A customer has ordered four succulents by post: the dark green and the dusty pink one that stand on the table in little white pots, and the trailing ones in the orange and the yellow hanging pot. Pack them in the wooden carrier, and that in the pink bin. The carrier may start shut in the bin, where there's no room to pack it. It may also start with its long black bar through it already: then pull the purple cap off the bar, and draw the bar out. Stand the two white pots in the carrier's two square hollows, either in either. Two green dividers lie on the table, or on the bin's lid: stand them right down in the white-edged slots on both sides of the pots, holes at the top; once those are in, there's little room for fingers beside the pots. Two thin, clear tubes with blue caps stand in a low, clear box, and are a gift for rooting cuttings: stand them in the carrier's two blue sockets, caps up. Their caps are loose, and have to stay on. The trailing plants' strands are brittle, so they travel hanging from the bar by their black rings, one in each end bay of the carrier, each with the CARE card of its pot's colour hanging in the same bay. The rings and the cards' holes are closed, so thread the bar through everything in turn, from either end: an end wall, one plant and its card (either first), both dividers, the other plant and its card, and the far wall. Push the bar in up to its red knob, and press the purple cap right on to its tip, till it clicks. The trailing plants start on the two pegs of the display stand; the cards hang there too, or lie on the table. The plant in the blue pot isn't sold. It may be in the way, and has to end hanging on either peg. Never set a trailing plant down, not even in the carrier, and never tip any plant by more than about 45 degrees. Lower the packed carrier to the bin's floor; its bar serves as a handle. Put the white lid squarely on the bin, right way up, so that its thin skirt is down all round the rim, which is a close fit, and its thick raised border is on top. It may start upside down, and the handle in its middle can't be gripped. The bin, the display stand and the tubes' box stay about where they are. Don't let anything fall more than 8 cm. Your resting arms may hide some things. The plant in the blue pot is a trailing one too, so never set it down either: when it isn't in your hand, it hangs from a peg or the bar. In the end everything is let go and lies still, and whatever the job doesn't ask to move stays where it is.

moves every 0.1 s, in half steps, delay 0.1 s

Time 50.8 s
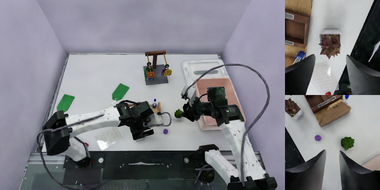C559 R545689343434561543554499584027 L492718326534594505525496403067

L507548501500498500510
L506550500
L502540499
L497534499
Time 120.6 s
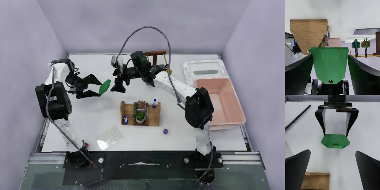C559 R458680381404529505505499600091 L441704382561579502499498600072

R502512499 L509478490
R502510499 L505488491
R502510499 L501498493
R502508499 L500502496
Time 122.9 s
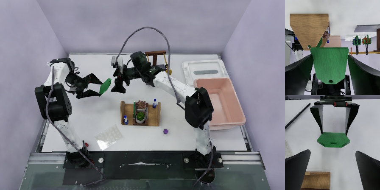C559 R458682381405531506506500600091 L442702380562579501499499600072

hold
R486508497
R472514496
R473514498
R468508500
R465490499
R465478504505500507500
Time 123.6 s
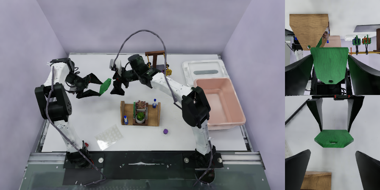C559 R456689381406534505506503600091 L442702380562579502499499600072

R468468507506500508500
R470464506508500508500
R472466505508500508500
R469468504506500508500
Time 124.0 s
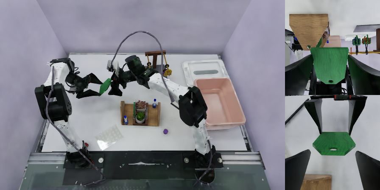C559 R453689382406534505506502600091 L442702380562579502499499600072

R468474502505500507500
R475474502505500507500
R479470502505500507500
R486466502506500508500
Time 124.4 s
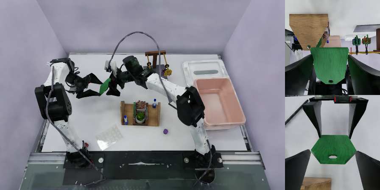C559 R450691382406535505506503600091 L442702380562579502499499600072

R486462504506500508500
R488464503506500508500
R488464503506500508500
R488468503506500508500
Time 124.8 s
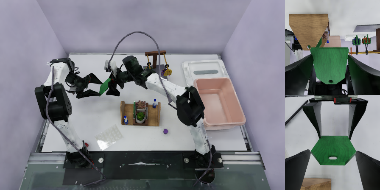C559 R450689382406534505506502600091 L442702380562579502499499600072

R489474500505500507500
R494484500
R497490499
R501494502
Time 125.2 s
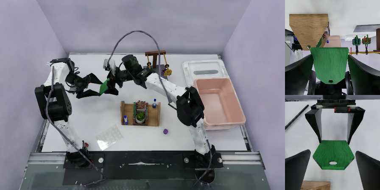C559 R448687382405531506506501600091 L442702380562579502499499600072

R503496501
R503496501
R503496501
R503496501
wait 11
R499498498500500500460
R499498498500500500460
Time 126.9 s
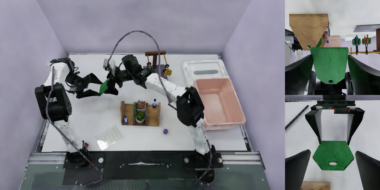C559 R448687382405531506506501600081 L442702380562579502499499600072

R499498498500500500460
R502498499500500500460
R502498499500500500460
R502498499500500500460
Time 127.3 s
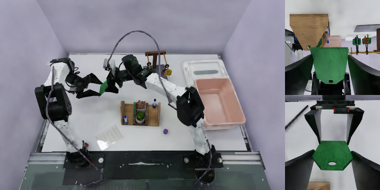C559 R448687382405531506506500600072 L442702380562579502499498600072

hold
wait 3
L500500500500500500521
L500500500500500500521
L500500500500500500520
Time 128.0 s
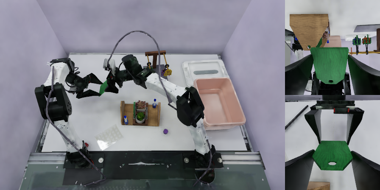C559 R448687382405531506506501600072 L442702380562579502499498600089

hold
hold
hold
hold
hold
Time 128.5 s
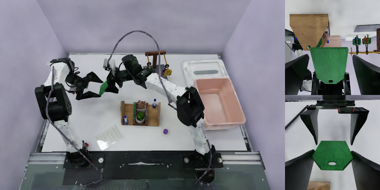C559 R448687382405531506506500600072 L442702380562579502499498600091

hold
hold
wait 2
R518502501 L476484495496502502500
R535502501502500499490 L455468491493504503500
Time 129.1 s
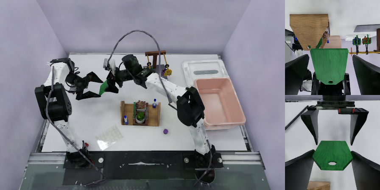C559 R448686382405531506506500600072 L442702380562579502499498600091

R546486492497500493490 L429468465499512518500
R548466486495500487490 L411480433502518532500
R559436480496498480490 L402522395511528552500
R568414470496496476490 L398546380523536571500
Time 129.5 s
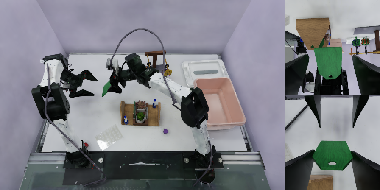C559 R454683380406534506507502600072 L432699379555584502503496600091

R605426454500498463490 L402560363529544579500
R639450442502498452490 L396568370530546583500
R674500428498500438490 L392574376530546583500
R689536424496502428490 L390576377526544582500
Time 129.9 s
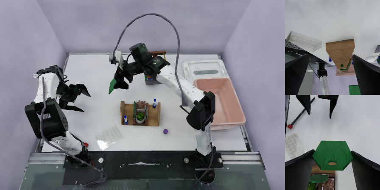C559 R469666373412547507506498600072 L420709354522597505526490596091

R687552429499502429490 L396574381524542579500
R681558436499502431490 L403566387523542575500
R645586457503502445490 L417558405518534564500
R610608478504502457490 L430548421513530553500
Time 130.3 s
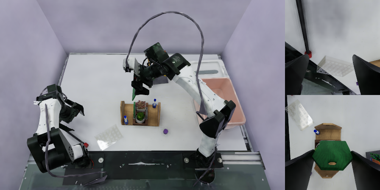C559 R494666362428568511507492599072 L409720333492599514546491589091

R572638492502502469490 L447538446510520539500
R542644506502500480490 L462534460508514529500
R510624513504500488490 L471522477505508522500
R490600513504498494490 L478516490502504514500
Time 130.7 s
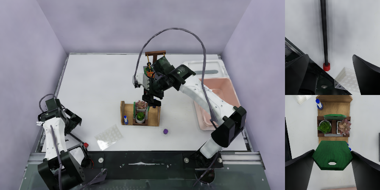C559 R505684357438578509507494600072 L404724326480596520553493585091

R479588517503498497490 L480510498500502511500
R475592517498498496490 L484510498499500509500
R475586513 L486510497499500507500
R472580512 L486510497499500507500
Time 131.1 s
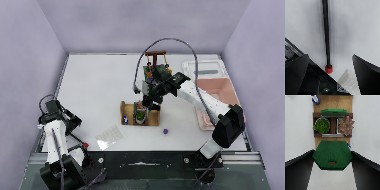C559 R504695358439579510507493599072 L403724326478595522554493584091

R478566509496500495490 L488510496
R485554506495500493490 L490506498
R491544504495502493490 L496502500
R494542500492502492490
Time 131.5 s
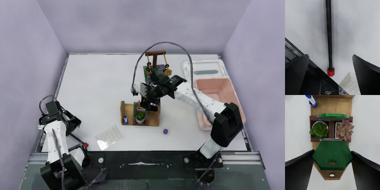C559 R502699360438578511506491599072 L402726325475595521554496584091

R497544499492502492490
R498544496491500493490
R500542496491500493490
R498528496493500494490
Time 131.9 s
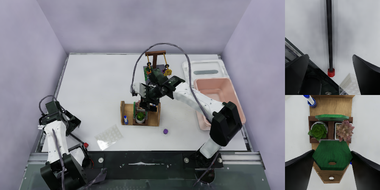C559 R501702360439579510506492599072 L401726325475595521554496584091

R499510498
hold
R500494500
R501494502
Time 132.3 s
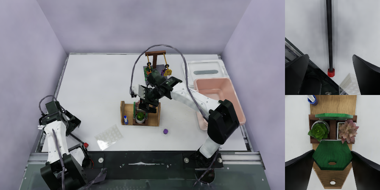C559 R501705359441580508506494600072 L401726325475595521554496584091

R501494502
R501494502
R501494502
R500496500
R500494500
R501494502
R500496500
R500494500
R501496502
R500496500
R500496500
R500496500
R501496502
R500502500
R500508500497500499490
R500508500
R500516500497500497490
R500520500496500495490
R499522498494500496490
R500528500493500494490
R500534500492500492490
R500532500492500492490
R500532500492500492490
R501532502493502494490
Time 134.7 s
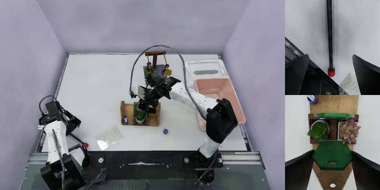C559 R501708359443582506506496600072 L401726325475595521554496584091

R499530503493502494490
R499532503496502495490
R497534503
R497532503
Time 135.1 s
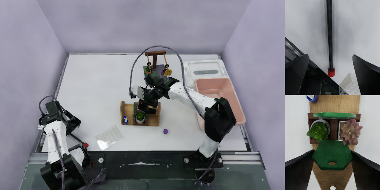C559 R501709360443582506506497600072 L401726325475595521554496584091

R499532503
R499532503
R498532501
R498532501
R499530503
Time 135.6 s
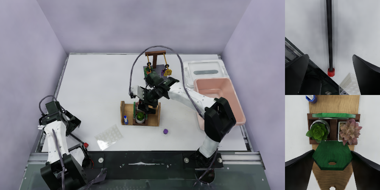C559 R501710360443582506507498600072 L402726325475595521554496584091

R499528503
R500518500
R500506500
hold
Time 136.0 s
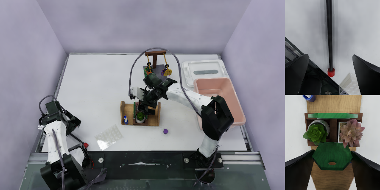C559 R501713360445583505507499600072 L402726325475595521554496584091

hold
R499498498500498500517
R499498498500498500517
R499498498500498500516
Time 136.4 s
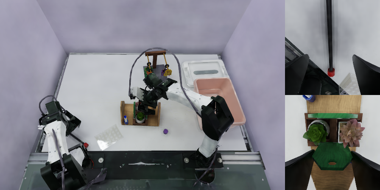C559 R501713360444583505507498600085 L402726325475595521554496584091

hold
R503500497
R502500495
R502500495
R502500495
R503500497
R503500497
hold
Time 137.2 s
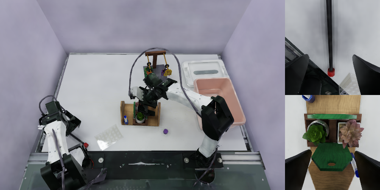C559 R501713360444583505507499600087 L402726325475595521554496584091

hold
hold
hold
hold
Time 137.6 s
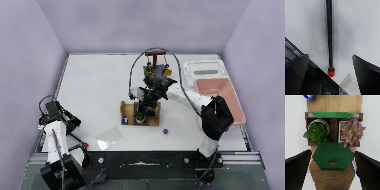C559 R501713360445583505507499600087 L402726325475595521554496584091

L497514503503500501460
L495528509505500502460
L491540510505500502468
L493546509503500501494
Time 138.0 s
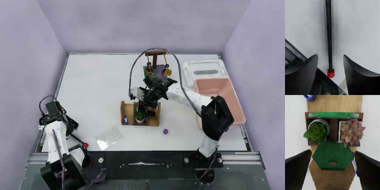C559 R501713360445583505507499600087 L401727325475594522554495584052

L491540510
L490534508
L493532505
L496530500500500500500
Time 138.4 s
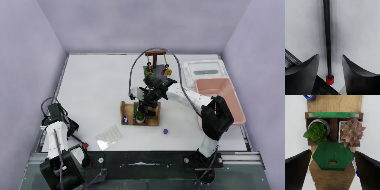C559 R501713360445583505507499600087 L401732326475594522554495584048

L496530500
L497530497497502499500
L497526497
L498520496
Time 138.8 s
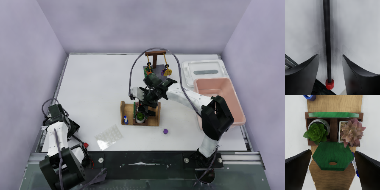C559 R501713360445583505507499600087 L401735326475595522554495584048

L497514497
L498514496
L500514494
L500514494
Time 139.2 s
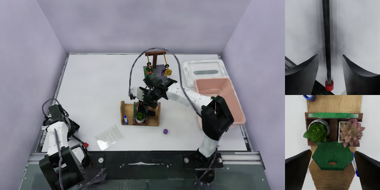C559 R501713360445583505507499600087 L401735327475594522554494584048

L500512494
L499506498
hold
hold
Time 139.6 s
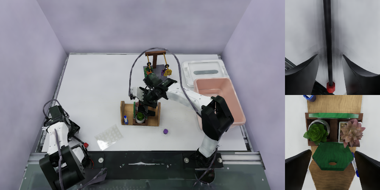C559 R501713360445583505507499600087 L401737326476595521555495584048

hold
L498500501500500500460
L498500501500500500460
L500500500500498500463
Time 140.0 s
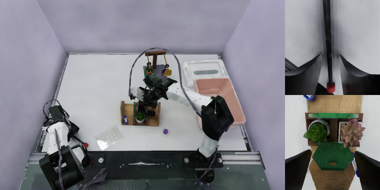C559 R501713360445583505507499600087 L400737326476594522555495583024

L500500496498498501490
L500500496498498501491
L500500496498498501491
L500500496
L500500496
L500500496
L500500496
L500500496
L500500496
L500500496
L500500496
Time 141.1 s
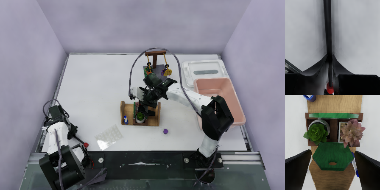C559 R501713360445583505507499600087 L400737326475594522555495584009

L500500496
L500500496
hold
hold
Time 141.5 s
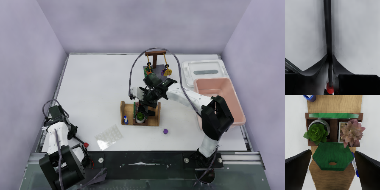C559 R501713360445583505506499600087 L400737326475594521553495584009

hold
hold
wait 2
R506468500 L503480501
R514434496503502501500 L504458498
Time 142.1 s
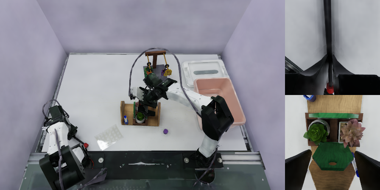C559 R501713360445583505506499600087 L400737325474594520553496585010

R517420495 L503444503502506499491
R521422489 L499432513505510502491
R530422488497506499500 L502438532504532500491
R533420491497510499500 L509446542499554498491
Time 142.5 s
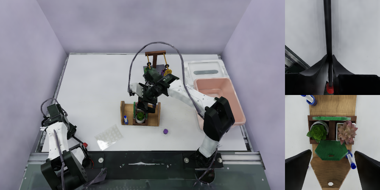C559 R500704361443582506507497600087 L401731325474594521555497583010

R543406510501526502500 L511456567502574499491
R552390526502544506500 L510464587509586501491
R569376551506566510500 L512474597511594500491
R583370574512584512500 L513478605513598501491
